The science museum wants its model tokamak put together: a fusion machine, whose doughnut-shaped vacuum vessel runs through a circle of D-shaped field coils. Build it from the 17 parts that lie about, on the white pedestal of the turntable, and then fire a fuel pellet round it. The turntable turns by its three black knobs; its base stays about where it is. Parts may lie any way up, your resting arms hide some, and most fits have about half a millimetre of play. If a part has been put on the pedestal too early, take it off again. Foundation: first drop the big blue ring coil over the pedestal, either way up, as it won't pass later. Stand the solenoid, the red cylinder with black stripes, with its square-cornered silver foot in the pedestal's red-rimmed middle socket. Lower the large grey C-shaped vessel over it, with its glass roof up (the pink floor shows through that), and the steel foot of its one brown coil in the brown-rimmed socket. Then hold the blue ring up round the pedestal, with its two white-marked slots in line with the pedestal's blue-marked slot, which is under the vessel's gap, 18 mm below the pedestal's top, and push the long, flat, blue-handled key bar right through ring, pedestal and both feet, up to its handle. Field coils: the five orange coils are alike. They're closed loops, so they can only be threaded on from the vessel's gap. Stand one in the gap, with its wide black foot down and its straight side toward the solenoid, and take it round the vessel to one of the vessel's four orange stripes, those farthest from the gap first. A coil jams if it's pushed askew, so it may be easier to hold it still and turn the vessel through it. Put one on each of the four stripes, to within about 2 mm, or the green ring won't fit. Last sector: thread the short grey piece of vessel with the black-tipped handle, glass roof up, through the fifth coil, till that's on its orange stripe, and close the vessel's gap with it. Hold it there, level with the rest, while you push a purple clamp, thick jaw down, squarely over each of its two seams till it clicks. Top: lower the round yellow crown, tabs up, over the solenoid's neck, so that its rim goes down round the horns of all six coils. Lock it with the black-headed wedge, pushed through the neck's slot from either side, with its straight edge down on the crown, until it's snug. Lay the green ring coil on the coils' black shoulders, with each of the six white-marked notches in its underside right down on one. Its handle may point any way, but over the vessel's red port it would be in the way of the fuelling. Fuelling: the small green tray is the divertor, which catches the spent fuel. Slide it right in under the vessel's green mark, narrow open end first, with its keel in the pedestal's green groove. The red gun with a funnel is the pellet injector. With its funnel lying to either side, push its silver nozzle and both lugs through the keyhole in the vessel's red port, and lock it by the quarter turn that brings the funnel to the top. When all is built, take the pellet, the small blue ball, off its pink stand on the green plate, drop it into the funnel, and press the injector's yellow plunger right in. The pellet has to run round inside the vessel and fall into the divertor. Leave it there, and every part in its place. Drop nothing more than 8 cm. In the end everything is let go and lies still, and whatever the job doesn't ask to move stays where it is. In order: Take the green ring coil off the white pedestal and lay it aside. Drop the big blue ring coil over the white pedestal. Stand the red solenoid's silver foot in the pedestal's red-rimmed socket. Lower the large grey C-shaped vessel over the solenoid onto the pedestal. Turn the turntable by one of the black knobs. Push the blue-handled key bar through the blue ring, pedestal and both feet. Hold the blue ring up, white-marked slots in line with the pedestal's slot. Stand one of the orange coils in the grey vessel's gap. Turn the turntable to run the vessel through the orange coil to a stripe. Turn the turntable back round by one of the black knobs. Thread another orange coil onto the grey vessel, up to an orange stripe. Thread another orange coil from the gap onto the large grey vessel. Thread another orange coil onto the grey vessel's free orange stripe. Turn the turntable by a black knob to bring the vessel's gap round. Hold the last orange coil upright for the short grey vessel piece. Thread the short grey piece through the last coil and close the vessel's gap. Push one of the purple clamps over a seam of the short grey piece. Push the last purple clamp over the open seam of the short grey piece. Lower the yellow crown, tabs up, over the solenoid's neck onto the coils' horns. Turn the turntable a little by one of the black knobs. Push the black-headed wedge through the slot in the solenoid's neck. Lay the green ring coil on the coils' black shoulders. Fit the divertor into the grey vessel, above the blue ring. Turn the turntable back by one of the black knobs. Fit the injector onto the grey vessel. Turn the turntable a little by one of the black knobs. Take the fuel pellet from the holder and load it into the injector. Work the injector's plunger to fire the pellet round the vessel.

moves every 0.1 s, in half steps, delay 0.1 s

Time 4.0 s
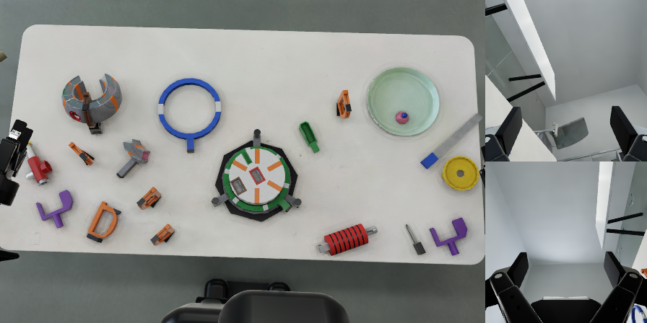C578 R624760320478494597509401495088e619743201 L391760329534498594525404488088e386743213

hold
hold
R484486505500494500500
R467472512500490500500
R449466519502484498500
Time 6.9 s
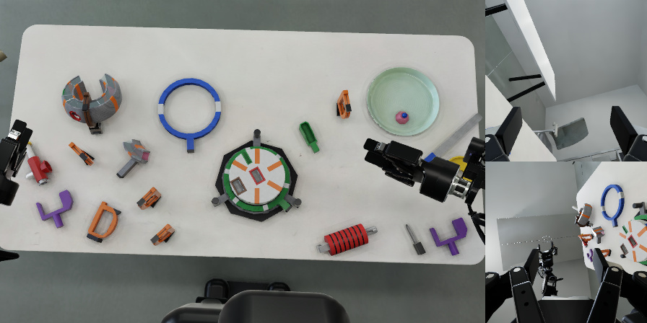C578 R555753310415529544475404514066e623730223 L391760329534498594525404488088e386743213

R455538484496482490500
R443544481494480490500e490510539
R464524492498488494500e495498526
R466524492498488492500
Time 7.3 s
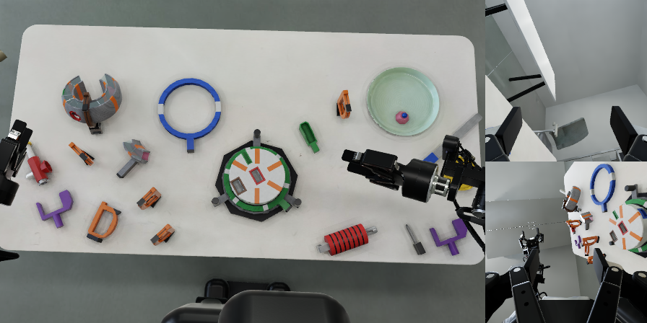C578 R547760307413536534467407514066e622732227 L391760329534498594525404488088e386743213

R455536486497484488500
R445544481497480488500
R463524488498486494500
R465526488498486490500
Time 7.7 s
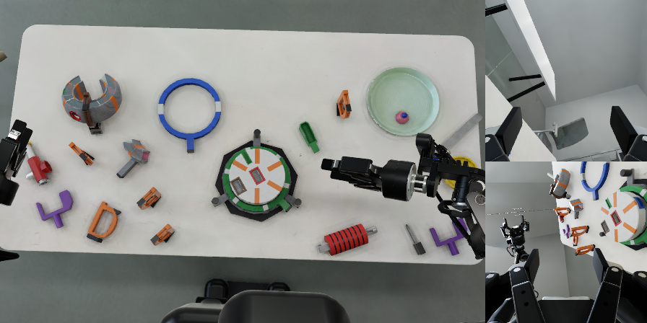C578 R538768304413543522458410512066e619735234 L391760329534498594525404488088e386743213

R457538484499482486500
R449542478499478486500
R453542476499478484500e480494543
R455546474501476482500e478486547
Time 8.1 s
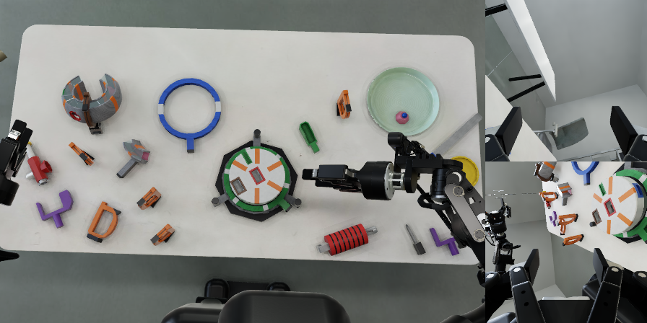C578 R529777300416553509447415506066e615737241 L391760329534498594525404488088e386743213

R465534482503482484500
R467536480503480484500
R465546476505476478500
R473530483501484486500e480482535
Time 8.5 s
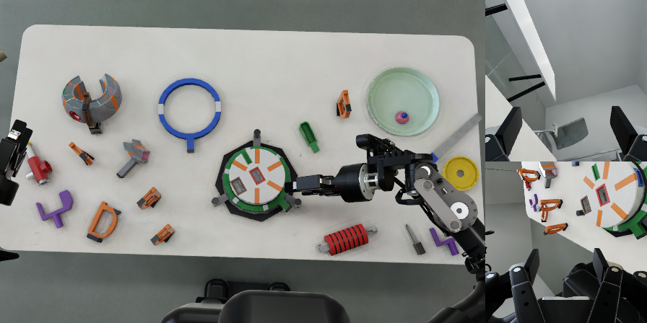C578 R523785296422563500437422497066e611736247 L391760329534498594525404488088e386743213

R477528485503482486500e480472535
R483544483509478476500
R479546477509474474500
R481546479509472474500
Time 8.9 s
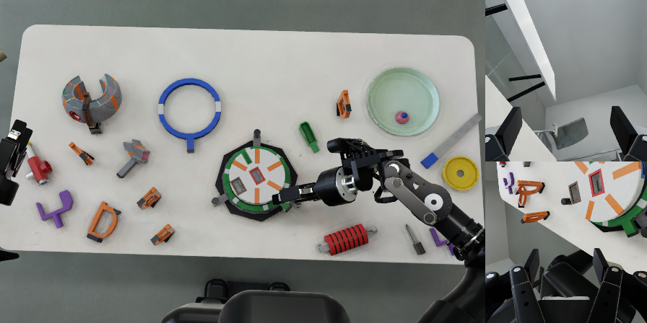C578 R519793291433574491428433484066e606733255 L391760329534498594525404488088e386743213

R489544485511474473500e458472544
R491542488513474473500e460462542
R502540496515474471500
R502536500515476473500
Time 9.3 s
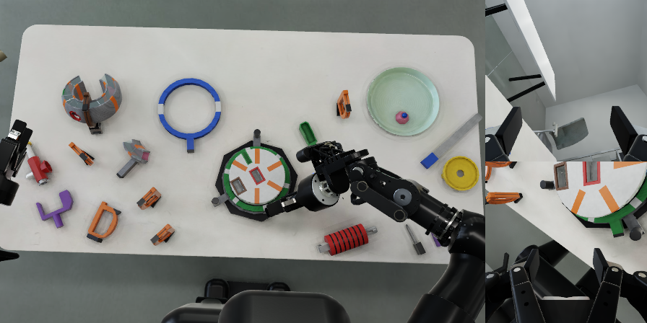C578 R517803288451586487421450465066e598729263 L391760329534498594525404488088e386743213

R506534502515476475500
R508532504517476475500e453466530
R513530511517478473500e449456530
R517526517519476471500
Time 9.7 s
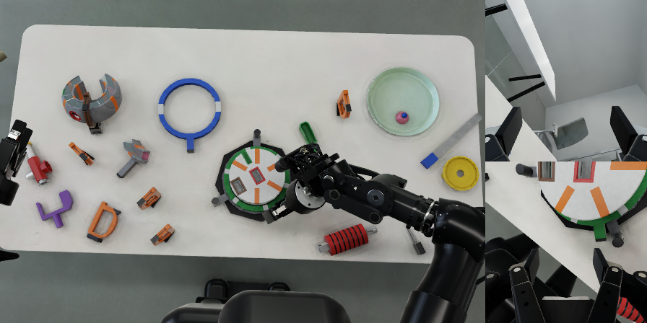C578 R519811289473596491421473445066e588726269 L391760329534498594525404488088e386743213

R513526523519478475500
R513526521519478477500
R509516514511488485500e461468514
R502516506506494492500e465466512
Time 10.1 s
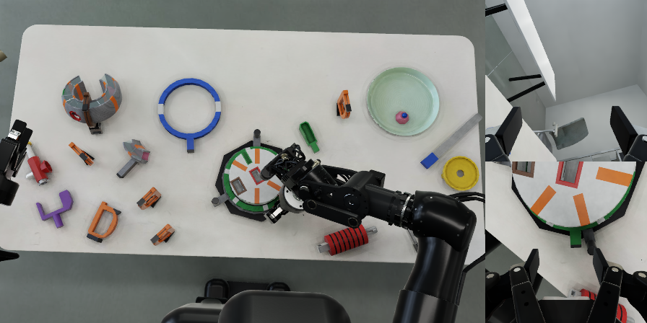C578 R522816292488599499426491433066e580723273 L391760329534498594525404488088e386743213

R507518512506494492500
R502520508504494496500
R502518504504496498500
R502516502502498496500e472480505
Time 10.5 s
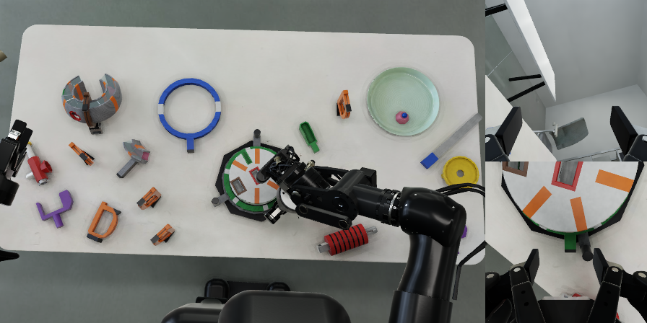C578 R522820294492600503429497430066e575720274 L391760329534498594525404488088e386743213

R502514504502498496500e466474506
R504510510506496496500
R502512508
R500510502
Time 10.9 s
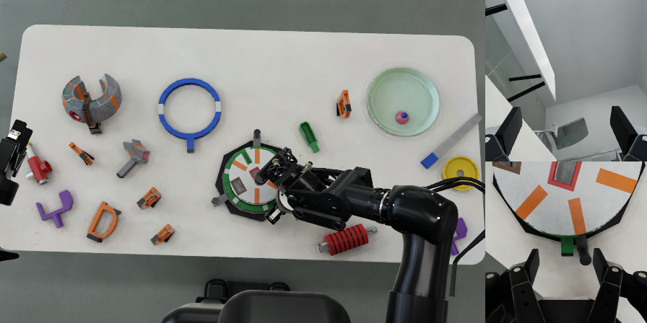C578 R523822295494600505430499429066e572718275 L391760329534498594525404488088e386743213

R500506500e488494503
R500502502e488490501
R502498504
hold
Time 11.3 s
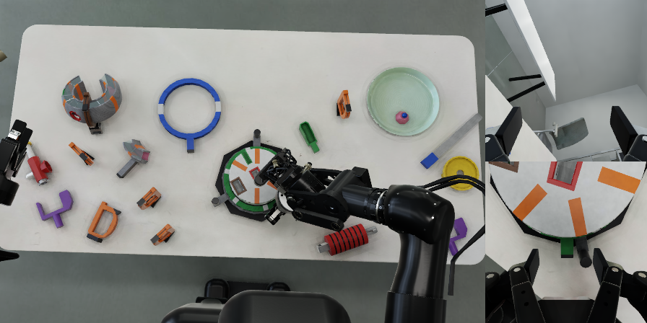C578 R523823295494600505430499428066e570718275 L391760329534498594525404488088e386743213

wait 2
R500512500
R500524500500500498500
R502526498
R500520498
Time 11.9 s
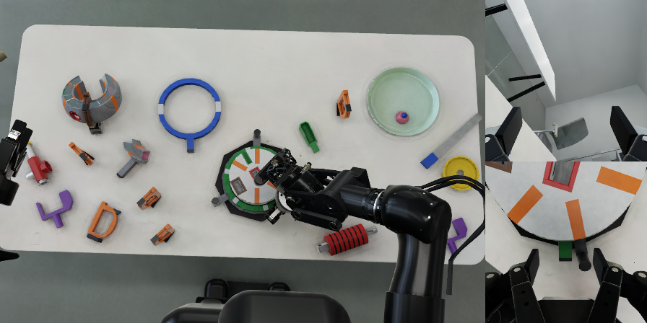C578 R523826295495600505430500429066e569719275 L391760329534498594525404488088e386743213

R500518500
R498518498
R498516498
R500514498
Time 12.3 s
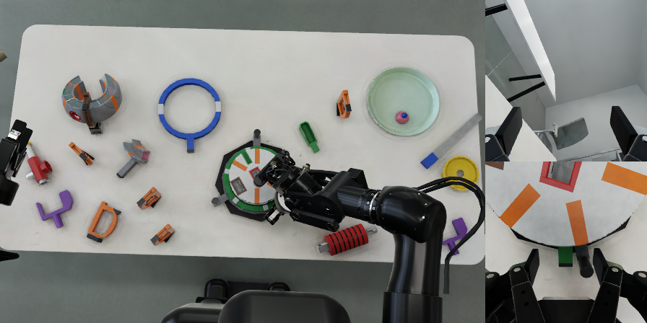C578 R523830295495600505430500429066e568722275 L391760329534498594525404488088e386743213

R500516500
R500512500
R500506498
hold
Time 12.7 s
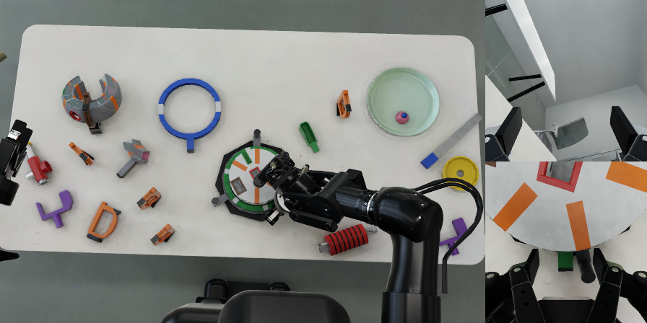C578 R523832295495600505430500429066e568723275 L391760329534498594525404488088e386743213

R500502500500500500460
R500502500500500500460
R500502500500500500460
R498500500500500500465
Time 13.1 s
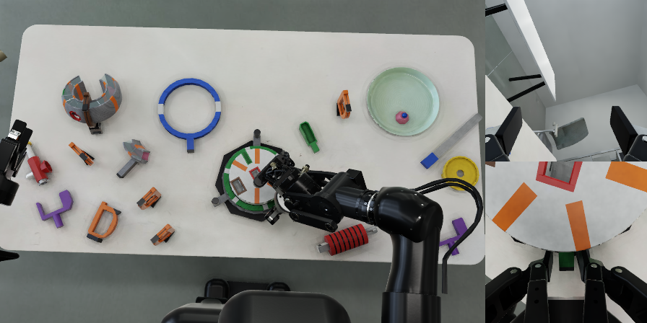C578 R523832295495600505430500429023e568724275 L391760329534498594525404488088e386743213

R498500500500500500477
R500500500500500500482
R500500500500500500482
R500500500500500500482
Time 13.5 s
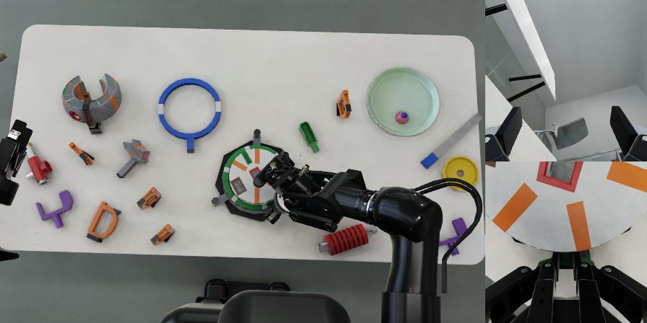C578 R523832295495600505430500429018e568724275 L391760329534498594525404488088e386743213

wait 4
R498498496502502502490
R498498494504506502490
R500498492504508504490
R498498494504508506490
R502498496502506504490
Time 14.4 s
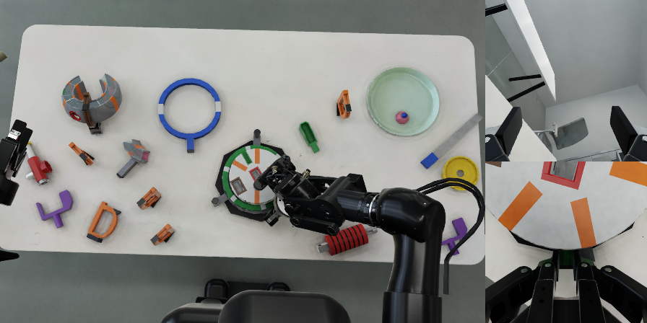C578 R522832294493599508427500432018e569723275 L391760329534498594525404488088e386743213

hold
R502494502
R500490500
R502488500500500498490
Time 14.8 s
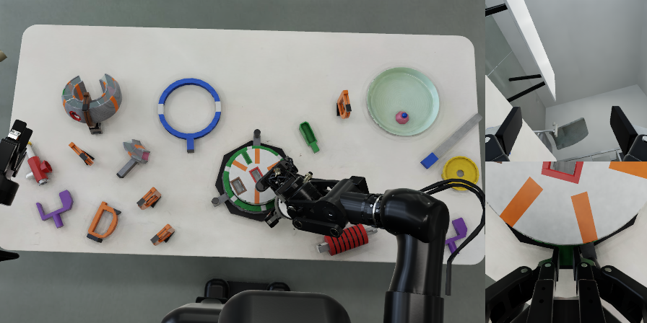C578 R522831293492599508426500433018e570723275 L391760329534498594525404488088e386743213

R504486500
R502484502498500498490
R500482502496500498490
R500482502496500498490
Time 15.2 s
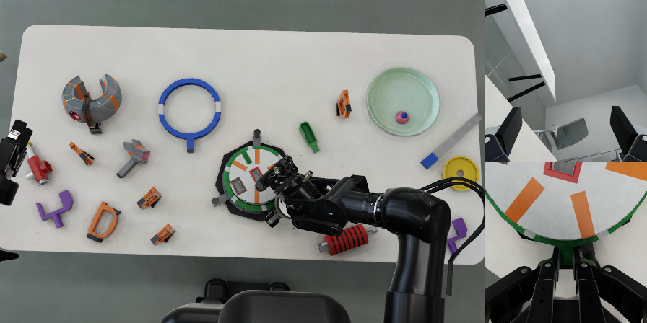C578 R523828293494600507426500432018e570721275 L391760329534498594525404488088e386743213

R500488502
R498488502
R498486502498502498490
R500484504e490478500
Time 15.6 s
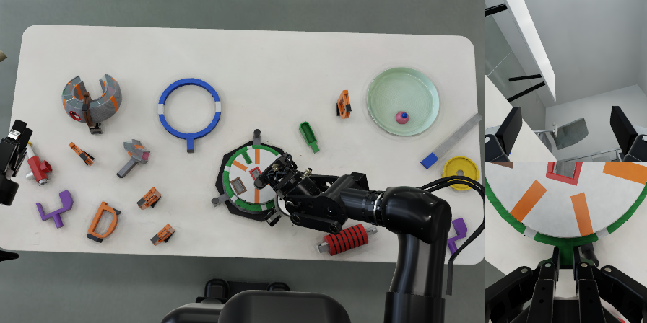C578 R523826293495600505426500433018e570719275 L391760329534498594525404488088e386743213

R500484504e490476500
R500484502
R500486500
R500486502
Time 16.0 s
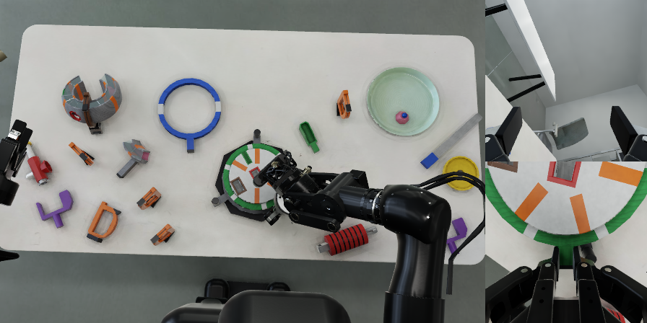C578 R522823293495600505426500433018e568715275 L391760329534498594525404488088e386743213

R502484504
R500484502
R502484502
R500484502
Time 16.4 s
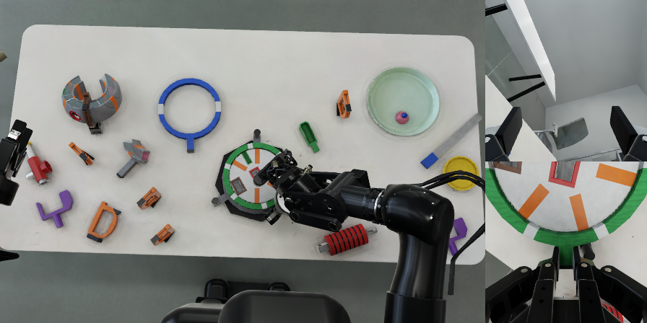C578 R522821293495600505426500433018e569714275 L391760329534498594525404488088e386743213

R502484502e494478498
R500484502e492476498
R502484504
R500490500
